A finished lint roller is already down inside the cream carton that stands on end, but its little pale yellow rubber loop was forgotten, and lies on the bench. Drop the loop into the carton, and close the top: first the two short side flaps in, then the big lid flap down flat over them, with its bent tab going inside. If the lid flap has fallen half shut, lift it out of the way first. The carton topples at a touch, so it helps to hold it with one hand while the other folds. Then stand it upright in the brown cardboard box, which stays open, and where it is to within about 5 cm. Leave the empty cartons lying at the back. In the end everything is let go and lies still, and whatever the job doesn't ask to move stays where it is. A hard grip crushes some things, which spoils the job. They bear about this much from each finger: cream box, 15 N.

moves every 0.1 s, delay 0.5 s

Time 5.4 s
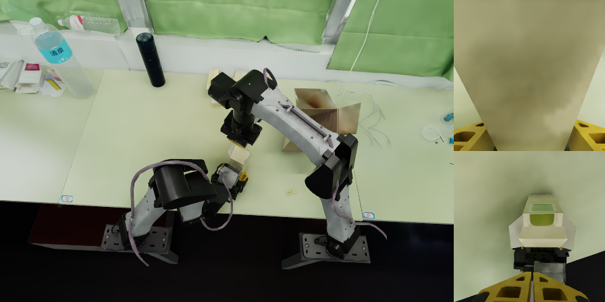C563 R509675347497600503585505448000 L510715345549525584586502449052

R509529502498499497500
R509527501
R510518501
R510508501
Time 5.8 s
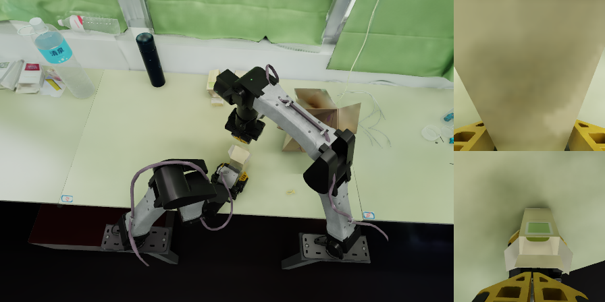C563 R513679353499600501587502450000 L510715345549525584586502449052

R507501497
R504499492
R502494489
R501488489
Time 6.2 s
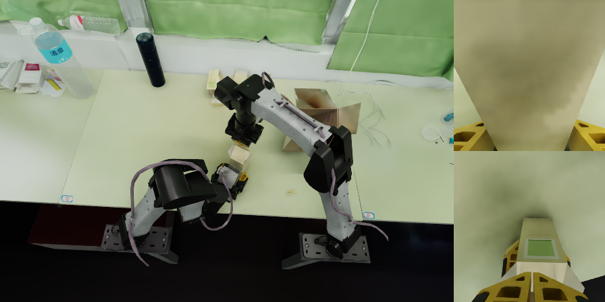C563 R513687354500600500588500452000 L510715345549525583586502449052

R498484486
R497481486502502501500
R496479485503502502500
R494478484503502503500
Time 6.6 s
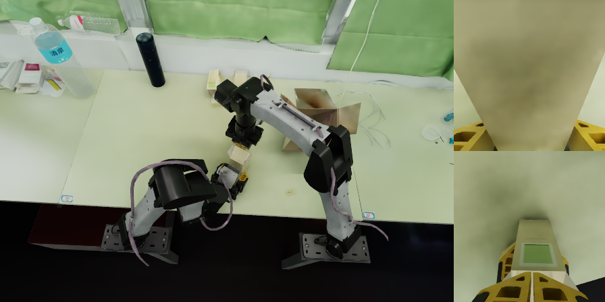C563 R513690353501600498588498452000 L510715345549525583586502449051

R493480483503502503500
R493482483502502503500
R494484483502502503500
R495485484502503503500
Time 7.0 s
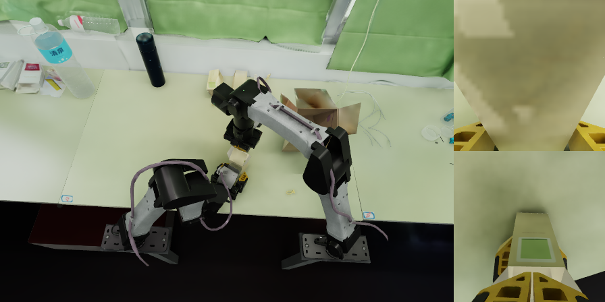C563 R512690350503600498588496453000 L510715345549525583586502449051

R495486484502503503500
R496489483502503503500
R499490487502503503500
R502491489501503502500
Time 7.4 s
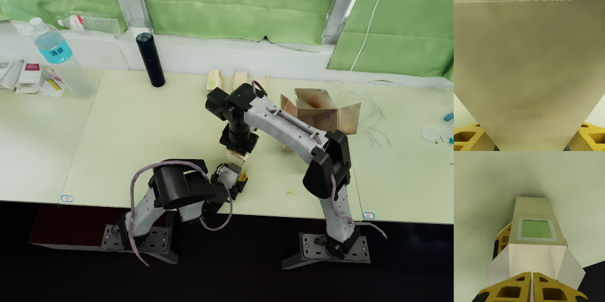C563 R509687345503600498588496454000 L510715345549525583586502449051

R504485495501502502500
R506479499
R506472503501502503500
R504469508502502504500
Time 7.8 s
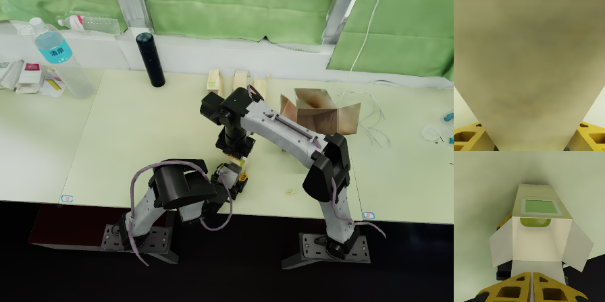C563 R507686341503600499588497453000 L510715345549525583586502449051

R503479508502501503500
R502491506
R503499505
R504501505
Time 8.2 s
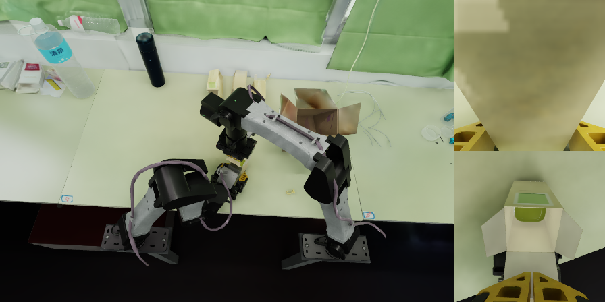C563 R507683340504600499588496452000 L510715345549525583586502449051

R504500505
R504500505
R503500504
R502500503
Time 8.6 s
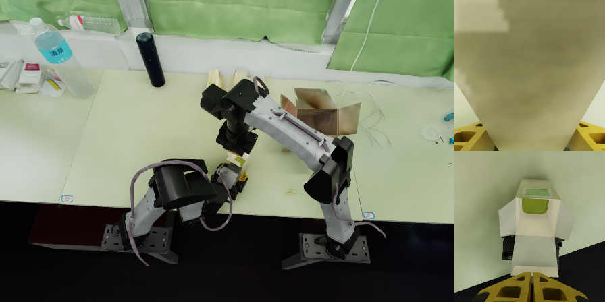C563 R507677340501600501588500453000 L510715345549525583586502449051

hold
hold
hold
hold
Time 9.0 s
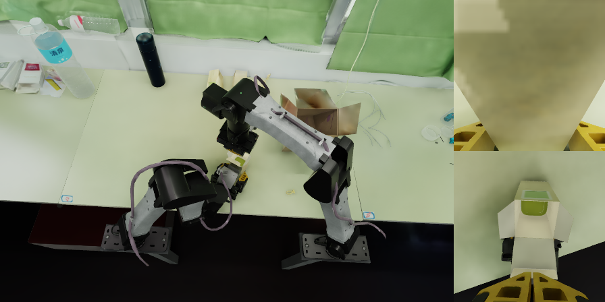C563 R507677341501600501588500452000 L510715345549525583586502449051

R515503494500506500514 L501499500500499500507
R530506489499512500508 L501499500500500500507
R555508478499521500510 L501498501500500499505
R568502472502527502500 L502496500
R574503469503531502512 L502496501
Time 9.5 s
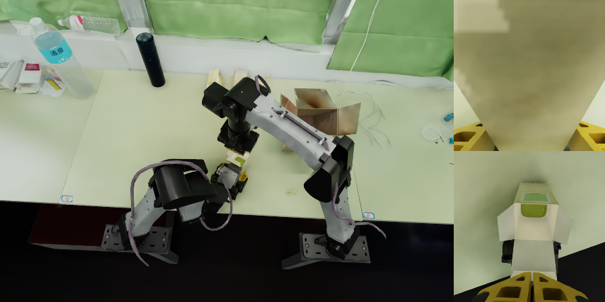C563 R508677342501600501588500452000 L510715345549525583586502449051

R572509469502533502509 L502496501
R562522474501532501510 L502497501
R551530477500530500506 L502497501
R536536482500527500505 L502497501
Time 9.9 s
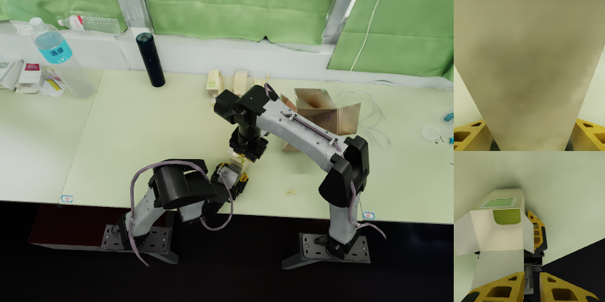C563 R516682339504600498584496445010 L510715345548526584586503449057

R528539484500525500500 L501498501
R520544487500523500500
R517547488499523499500
R513541490499520499500 L502499500500500499495
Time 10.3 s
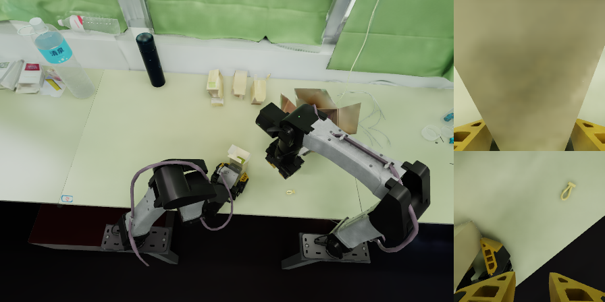C563 R541685329501600500560499420025 L510715345548526584586503449057

R512533490499517499500 L502499500500501499495
R509521491499511499500 L502499500500501499495
R508513491498507499500 L501500500500500500495
R506508493499505499500
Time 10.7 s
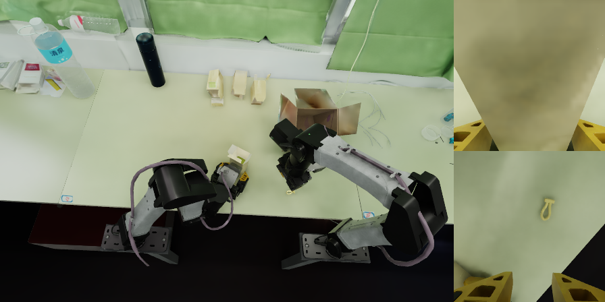C563 R549698326500600501540500408028 L510715346548526584586503450057

R505507494499504499500
R505507493499503499500
R505507493
R504505495
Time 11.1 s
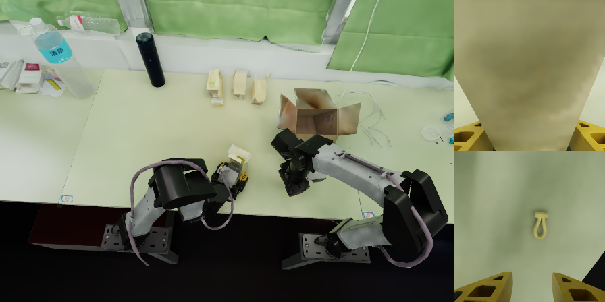C563 R551707325500600501527500404028 L511715346549525584586502449052

R502502498
hold
hold
hold
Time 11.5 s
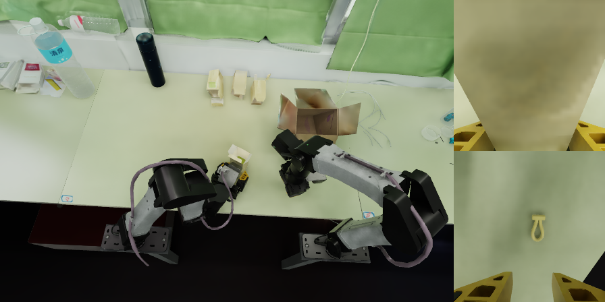C563 R551707325501600500525500403028 L511714346549525584586502449051

hold
hold
hold
hold
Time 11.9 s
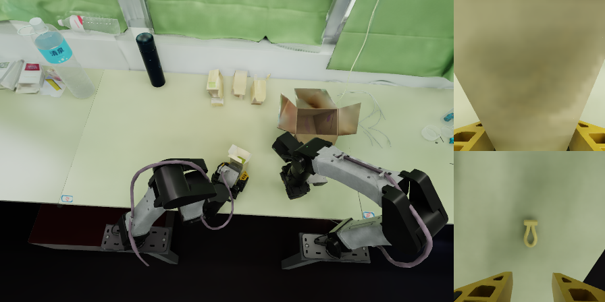C563 R552709324502600499523498403028 L511715346549525584586502449051

R502509501
R504519502500501500500
R507524501499502499500
R508527500498502498500
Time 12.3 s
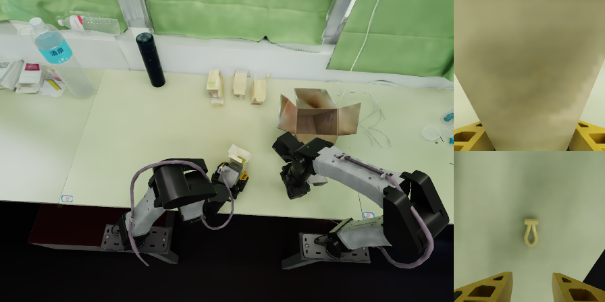C563 R552709324501600499523499403028 L511715346549525584586502449051

R506523498497500497500
R505518497497499497500
R504513498497499498500
R503512499498499498500
R503509498498499498500
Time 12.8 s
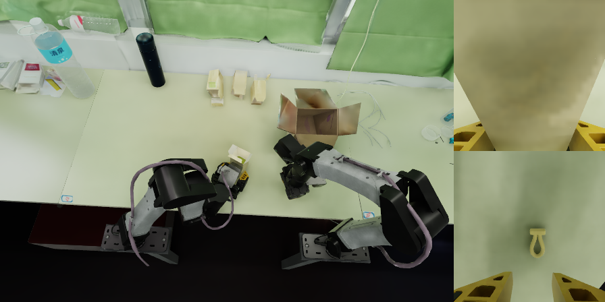C563 R553713325499600502521502402028 L511715346548525584586502449051

R502507497498498498500
R502505498498498498500
R502504498498498498500
R502504498498498498500
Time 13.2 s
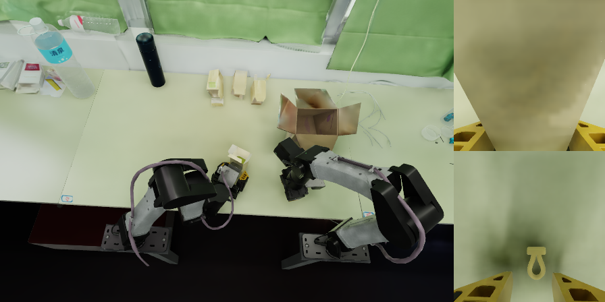C563 R553718325500600502520502402028 L511715346548525584586502450051

R502504498498498498500
R502503499
R501502500
hold
hold
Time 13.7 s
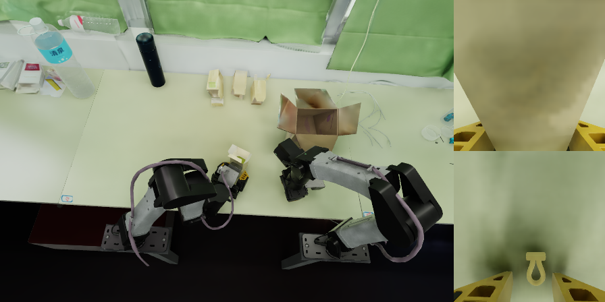C563 R554719325500600501520501402028 L511715346548525584586502450051

R501501500499500499479
R501501500499500499479
R500501500499500499491
hold
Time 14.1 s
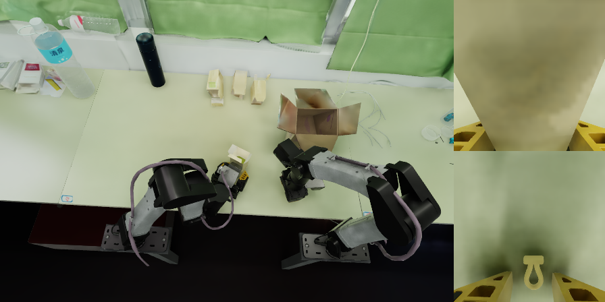C563 R554720325501600500521500402028 L511715346548525584586502450051

hold
hold
R500484500
R500467499
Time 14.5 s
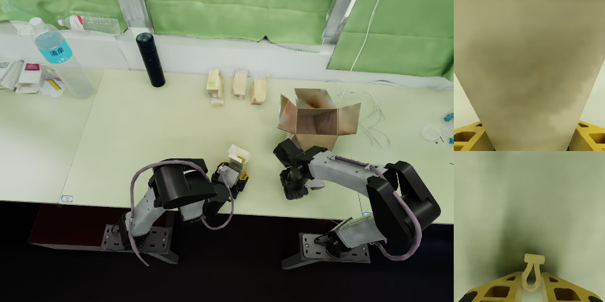C563 R554720325501600501521501402012 L511715346548525584586502450051

R494446506502498502490
R483429517508496506490
R473425521509489507504
R467428520508482506500
R457434520507475506500
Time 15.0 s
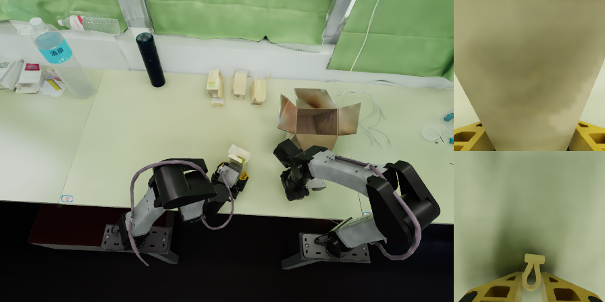C563 R556719322504600496521495402012 L511715346548525584586502450051

R453439519505470505500
R449452519504469504500
R447461519504469504500
R441473519504468504500
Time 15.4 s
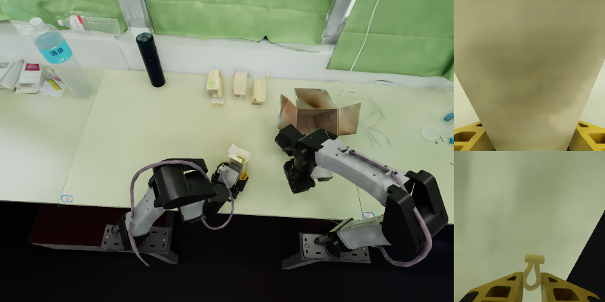C563 R553699324504600495526494404012 L511715346548525584586502450051

R437480520504468503500
R438487518503469503500
R441491517503471503500
R454492513503477503500
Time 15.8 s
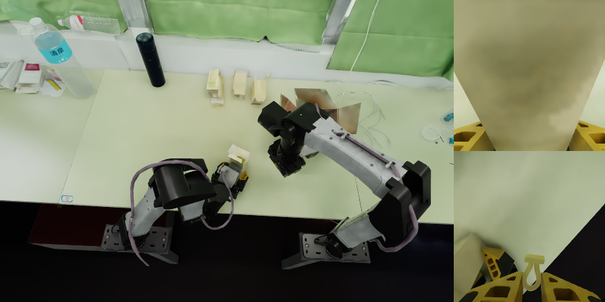C563 R541683330502600499549498413012 L511715346548525584586502450051

R463492509503481503500
R479490504503488503500
R487490501503493503500
R493489499502496503500
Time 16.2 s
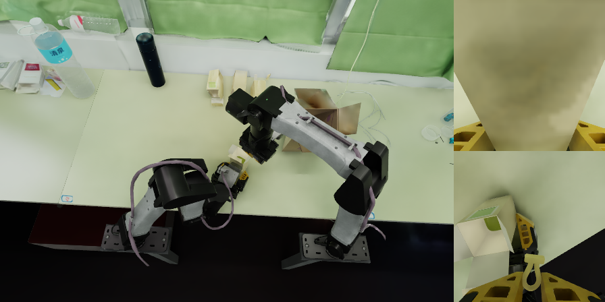C563 R522679337501600500574499432012 L511715346548525584586502450051

R493490499502497503500
R494491499502498502500
R494491498502498502500
R495493498
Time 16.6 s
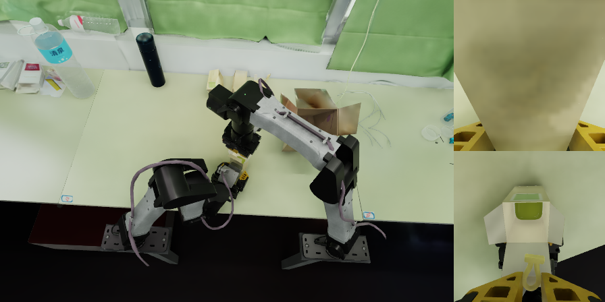C563 R510679342500600501586500449012 L511715346548525584586502450051

R497496499
R499498500
hold
hold
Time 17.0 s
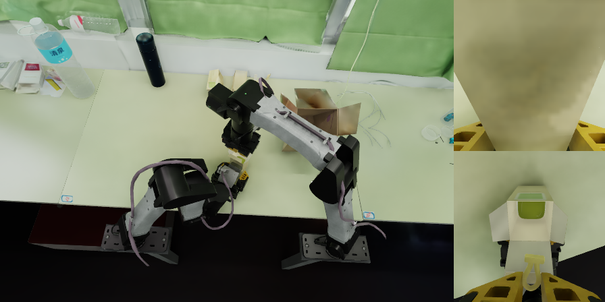C563 R509678342499600501587501450012 L511715346548525584586502450051

hold
R503504507
R507510514
R507521514499501498500
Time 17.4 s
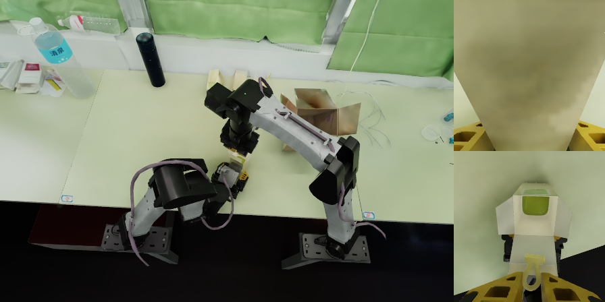C563 R508677342498600502587503451012 L511715346548525584586502450051

R507532511497502497500
R509536505496503495500
R509535502496503495500
R508524501497502496500
R508516502497502497500
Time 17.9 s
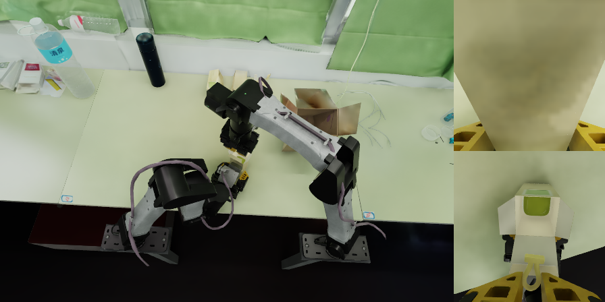C563 R508677343497600503588504453012 L511715346548525584586502450051

R507511502498502498540
R507511502498502498540
R507511502498502498540
R508511502498502498540
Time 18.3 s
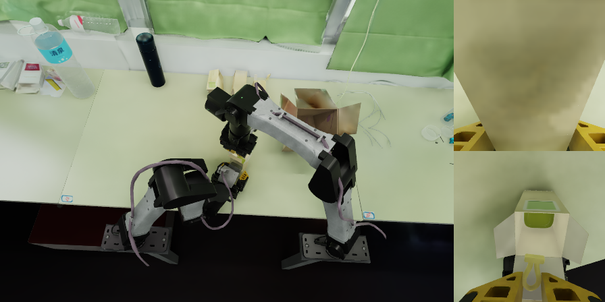C563 R508685344499600502588502452012 L511715346548525584586502450051

R507508502498502498535
R504505502499501499516
R501502500
hold
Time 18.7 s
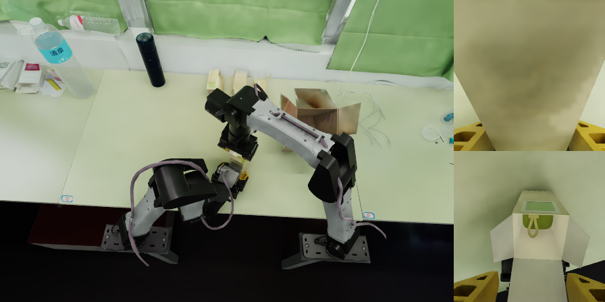C563 R508686344499600501588501452054 L511715346548525584586502450051

hold
hold
hold
hold
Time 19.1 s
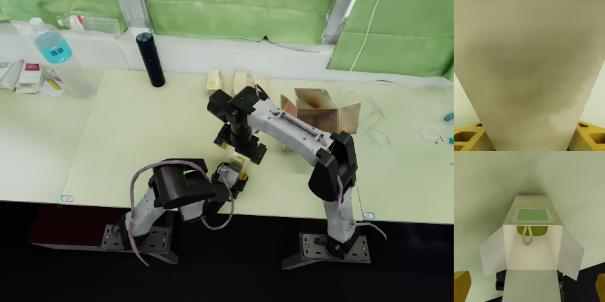C563 R510688345501600500587499451093 L511715346548525584586502450051

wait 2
R501508504
R503515508
R505513507
R505507504
R502502501
hold
R500500500500500500460
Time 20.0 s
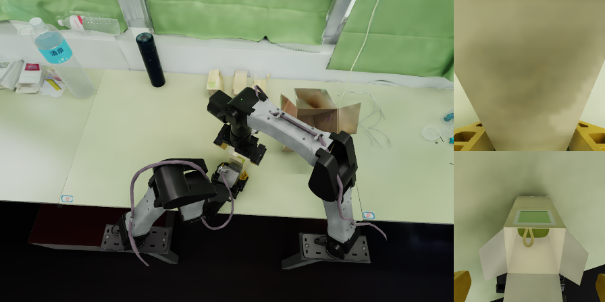C563 R510689345501600500587500451093 L511715346548525584586502450051

R500499501500500500460
R500499501500500500460
R500499500500500500460
R500499500500500500465
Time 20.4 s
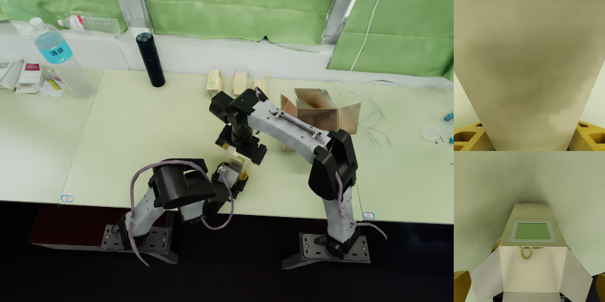C563 R511692346501600500587499451093 L511715346548525584586502450051

R502499499499501499485
R502499499
R500499501
hold
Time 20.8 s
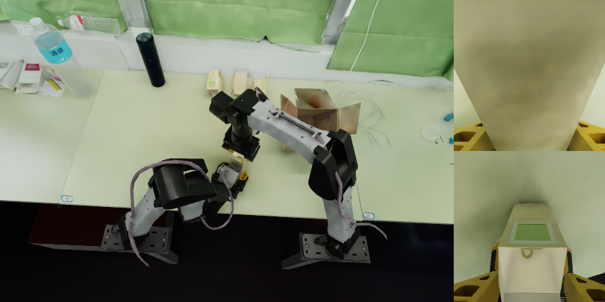C563 R510692347500600500587500451036 L511715346548525584586502450051

R500499502
R499503502
R499507502
R499507501
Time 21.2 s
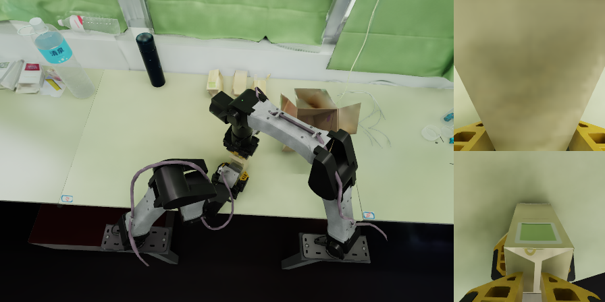C563 R511692346501600499587499451012 L511715346549525584586502449051

R500506500
R501491499
R501475498
R496464497501500501495
R489459497504500504495
R486470492503500504494
R486482487502501502500
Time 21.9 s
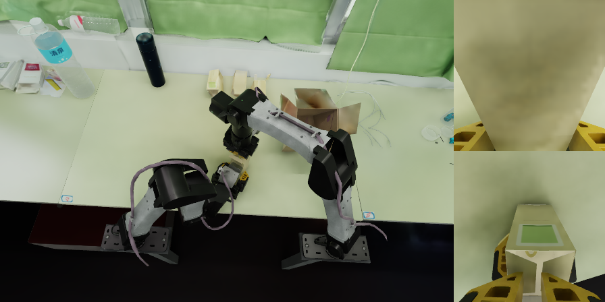C563 R511692347501600500587499451012 L511715346549525584586502449051

R482493478
R479497472
R484499479
R492500489
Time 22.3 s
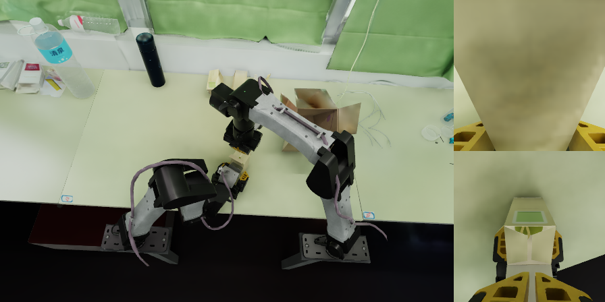C563 R512684346502600498587497450003 L511715346549525584586502449051

R499502497
R501503500
R500504498
R498505495
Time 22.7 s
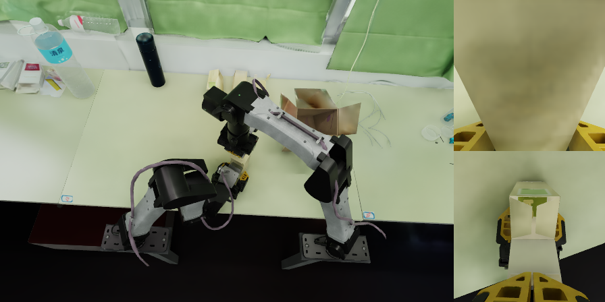C563 R508680341502600499587498451000 L511715346549525584586502449051

R497505492
R497506491
R498506491
R498507491
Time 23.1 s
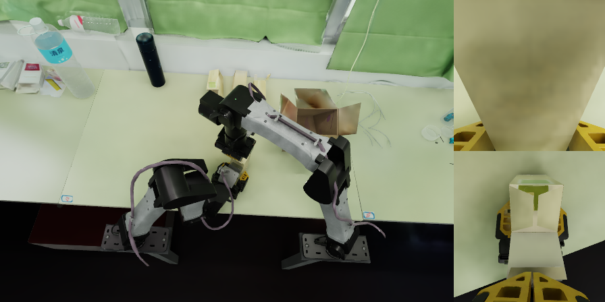C563 R506681339502600499587497451000 L511715346548525584586502450051

R500506494
R501504496
R501496496
R501488496
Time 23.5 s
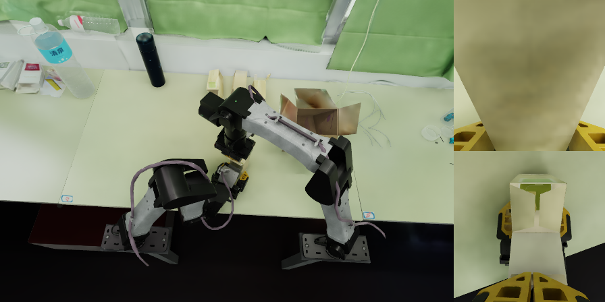C563 R505682338501600499587499450000 L511715346548525584586501450051

R497488492
R490489490503500502500
R489494489503500502500
R489495488502500502500
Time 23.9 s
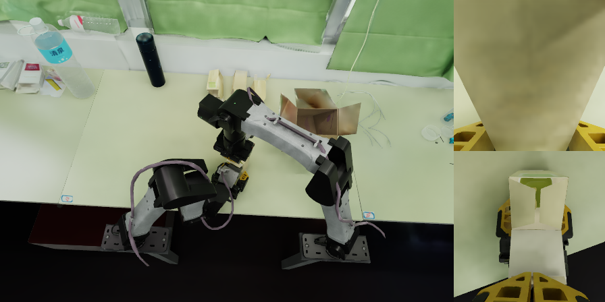C563 R505683338501600499587499450000 L511715346548525584586501450051

R492495492502500502500
R494495495502501502500
R495495496502500502500
R495495496502500502500
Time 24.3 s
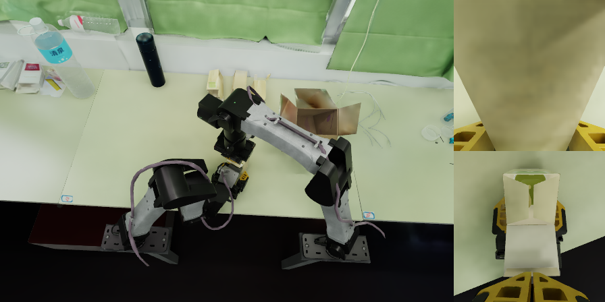C563 R505681336503600498587497450000 L511715346548525584586502450051

R495495496
R495495496
R496495497
R498495498
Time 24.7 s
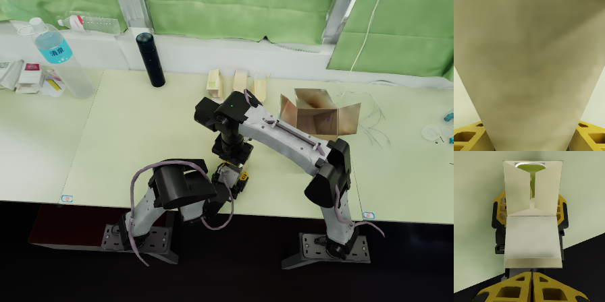C563 R504681334503600498586497450000 L511715346548525584586502450051

R499495500
R499495500
R499495500
R499495500
R499496500
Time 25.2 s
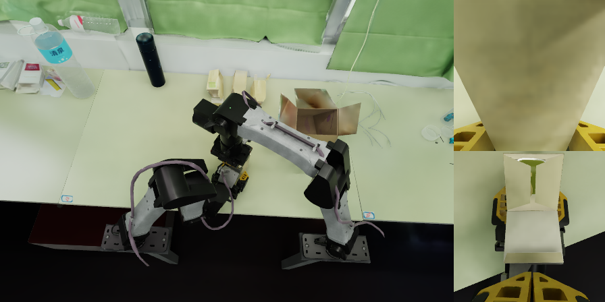C563 R504681333503600499587497450000 L511715346548525584586502450051

R499496501
R500496501
R500498500
hold
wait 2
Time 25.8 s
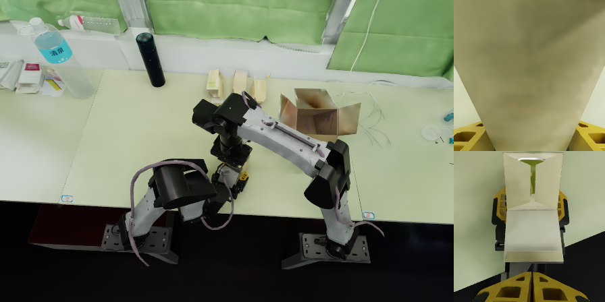C563 R503681333503600499586497450000 L511715346548525584586502450051

hold
R499503498
R498505496
R499510495
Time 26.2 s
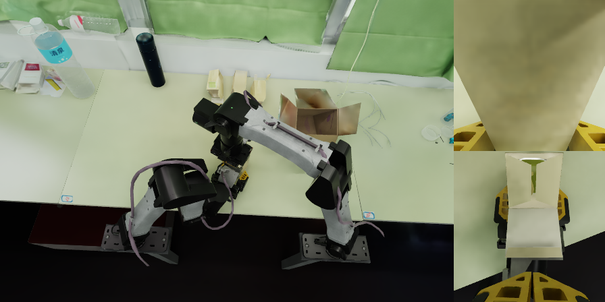C563 R503680333501600500586499450000 L511715346548525584586502450051

R502516496
R505521496498501497500
R506523497498501497500
R507517496498501497500
R507510496498500497500
R509503501498500497500
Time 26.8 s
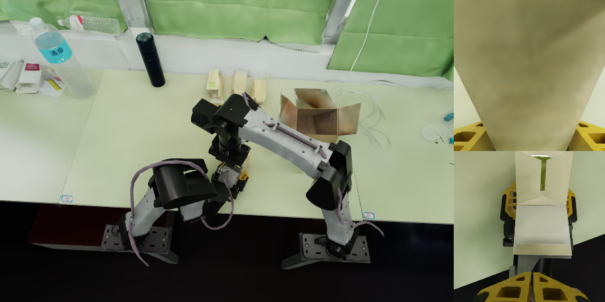C563 R501681333499600502587502450000 L511715346548525584586502450051

R510499505
R513498513
R514496519
R515497526
